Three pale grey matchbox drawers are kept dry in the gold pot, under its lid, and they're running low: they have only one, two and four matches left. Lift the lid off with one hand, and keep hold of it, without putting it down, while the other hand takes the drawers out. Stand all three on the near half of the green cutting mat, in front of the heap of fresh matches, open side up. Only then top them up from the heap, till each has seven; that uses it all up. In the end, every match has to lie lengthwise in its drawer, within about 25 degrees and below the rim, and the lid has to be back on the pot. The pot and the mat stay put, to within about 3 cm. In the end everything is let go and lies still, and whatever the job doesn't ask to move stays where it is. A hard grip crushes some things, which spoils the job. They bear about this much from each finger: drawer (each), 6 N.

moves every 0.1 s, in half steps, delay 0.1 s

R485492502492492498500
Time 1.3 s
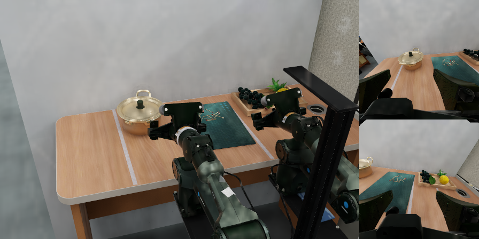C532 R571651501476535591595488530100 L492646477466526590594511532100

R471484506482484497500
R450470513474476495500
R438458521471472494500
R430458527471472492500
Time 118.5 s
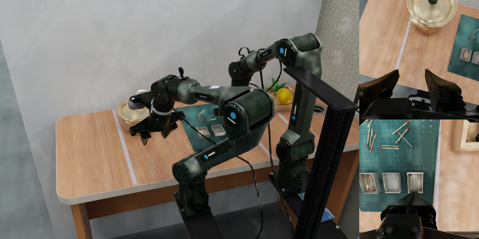C532 R549678513499600501597501523000 L481657470480592533585500553060

hold
R501488498
R501478498
R493482504499486498514
R488490507497472497514
R484500512497460495510
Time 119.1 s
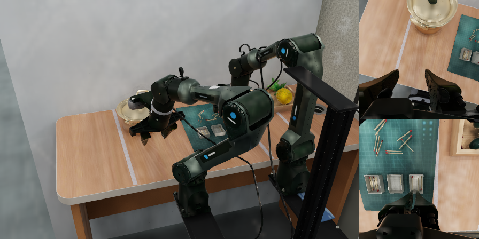C532 R548675515498600503597502526009 L481657470480592533585500553060

R482506513497454495500
R480506513497450495500
R479506515497450495500
R479506515497448495500
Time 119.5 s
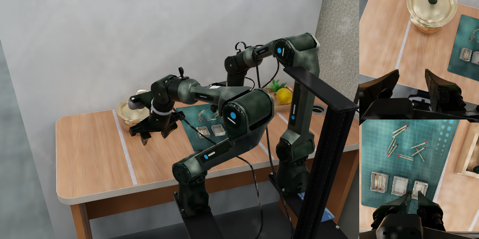C532 R544674519497600504588500548014 L481657470480592533585500553060

R479506515498448493500
R479506515498448493500
R479508515497450495500
R479508515497450495500
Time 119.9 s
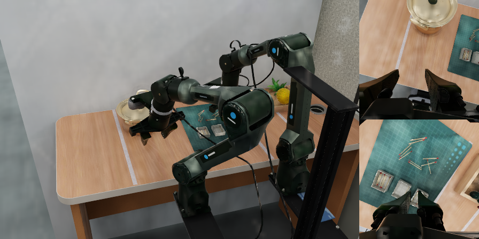C532 R540674523498600505571498570014 L481657470480592533585500553060

R479508515497450495500
R479506515497450495500
R479506515499450496500
R477506514499450496500
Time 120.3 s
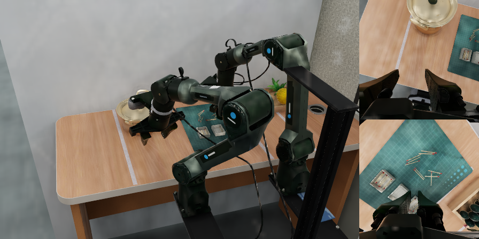C532 R536674527497600506549496587014 L481657470480592533585500553060

R477508514497450495500
R477508514497450495500
R477508514497450495500
R478508512497450495500
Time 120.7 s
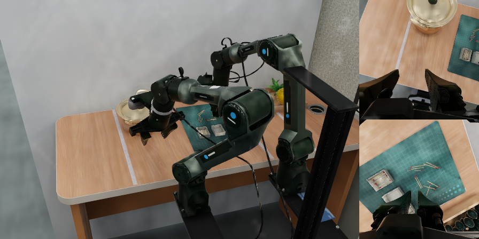C532 R532674531497600507524494597014 L481657470480592533585500553060

R478508512497452495500
R484508504497466497500
R489508501497466497500
R490508499497462497500
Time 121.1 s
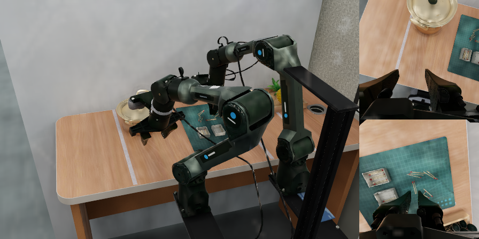C532 R529674535497600508500492600014 L481657470480592533585500553060

R490514499495468496500
R491520495491480495500
R492524491488490497500
R494526492488494497500
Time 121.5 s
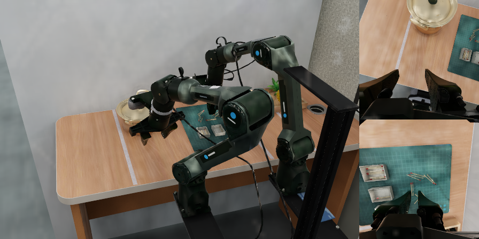C532 R528675537497600507485493599014 L481657470480592533585500553060

R495522490490494497500
R495516490492496498500
R497510489494498498500
R497508489494500498500
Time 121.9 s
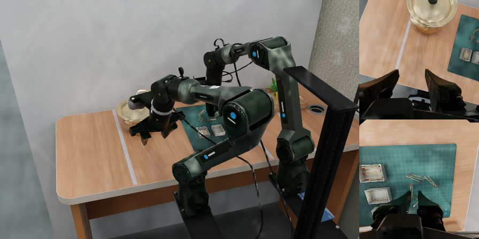C532 R528678537498600505482495598014 L481657470480592533585500553060

R497508489494500500500
R497508489494500500500
R499506489
R500504492
R499502496
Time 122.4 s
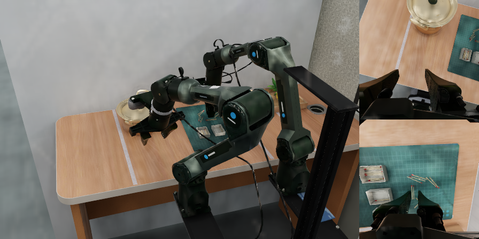C532 R528678536498600503483497598014 L481657470480592533585500553060

hold
hold
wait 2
R504520495497498497500
R505538489492494493500
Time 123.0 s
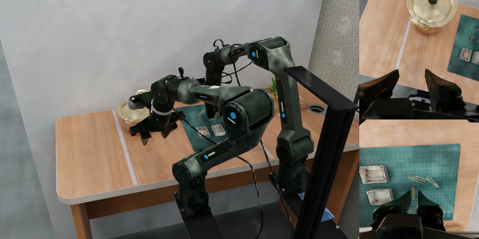C532 R527679535498600502482497598014 L481657470480592533585500553060

R505534489493496494500
R504520493497496495500
R503508497
R503508497
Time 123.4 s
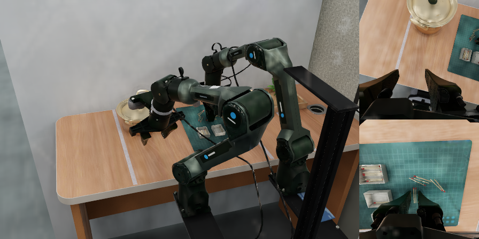C532 R528682534500600499481501598014 L481657470480592533585500553060

R504508495499500498486
R504508495499500498486
R503508497
R505508497
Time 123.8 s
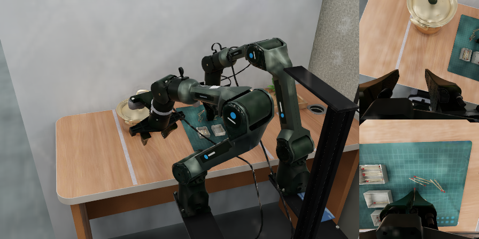C532 R528682534500600500480500598002 L481657470480592533585500553060

R503508497
R504508495
R502488501501500502500
R499468504507500506500
R503456503510504507500
R507446504514508510500
R506452508512524510500
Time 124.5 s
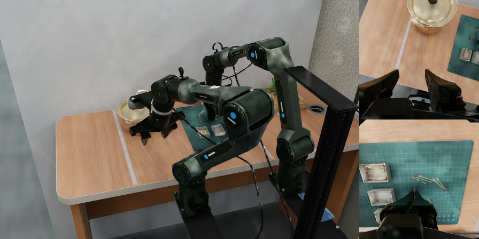C532 R529680533500600500480500598002 L481657470480592533585500553060

R505464510510538509500
R508474509506546508500
R512478503506548508500
R516478503506550508500
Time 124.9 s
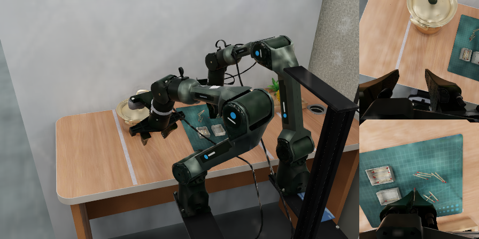C532 R530678531499600502498498600002 L481657470480592533585500553060

R518478503506550508500
R517476505507550506500
R517476505508550507500
R519478506508550507500
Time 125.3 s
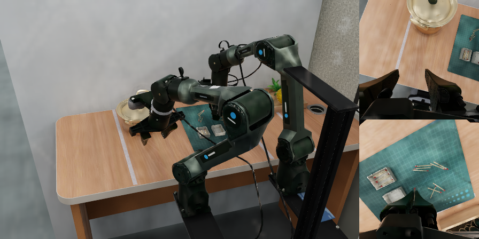C532 R533677528499600501524499597002 L481657470480592533585500553060

R520478504508550509500
R519478506506552508500
R519478506506552508500
R518480503506552508500
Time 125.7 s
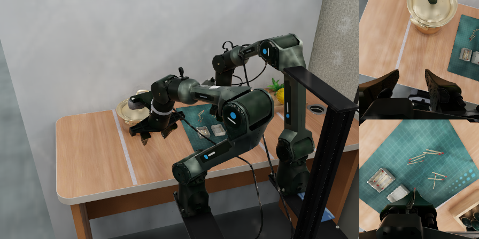C532 R537677526499600501549499587002 L481657470480592533585500553060

R518480501507550506500
R518480503508550509500
R518480503508550509500
R517480505508552509500
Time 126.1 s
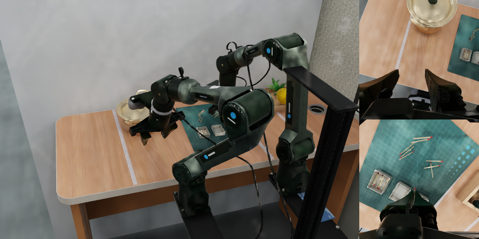C532 R540677523499600501571500571002 L481657470480592533585500553060

R516480503506552508500
R516480503506552508500
R516480503506550508500
R513482506506550508500
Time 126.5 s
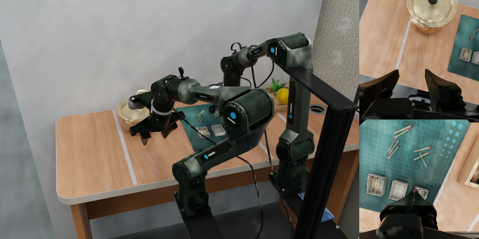C532 R544677521499600501587500550002 L481657470480592533585500553060

R510482509506552508500
R506488508507538506500
R504492507505524504500
R504496507503512503500
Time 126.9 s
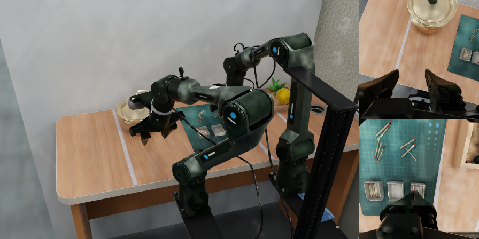C532 R546677519500600501596500528002 L481657470480592533585500553060

R504496509503510503500
R504500507501508502500
R504500509501508502500
R501496511503506503500
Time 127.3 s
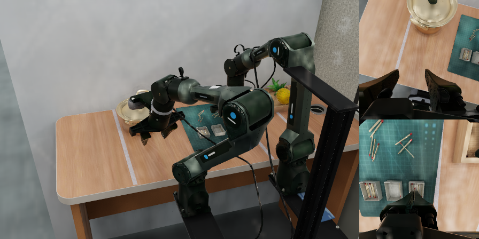C532 R547678518501600499597500525002 L481657470480592533585500553060

R500492513505506504500
R498492514505506504500
R498492514505504504500
R498492514505504504500
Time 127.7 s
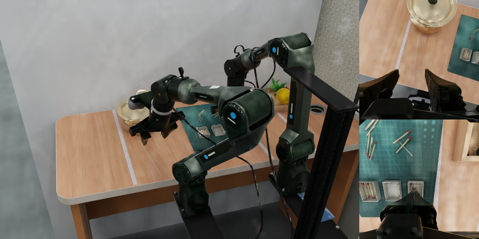C532 R547678518501600498597499525001 L481657470480592533585500553060

R499492512505504504500
R497492512505502504500
R497492510
R496494505
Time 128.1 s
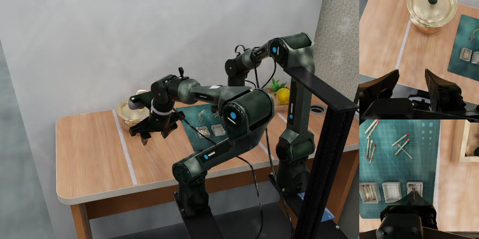C532 R547678519500600500597500523001 L481657470480592533585500553060

R497494503
R498496501
hold
hold
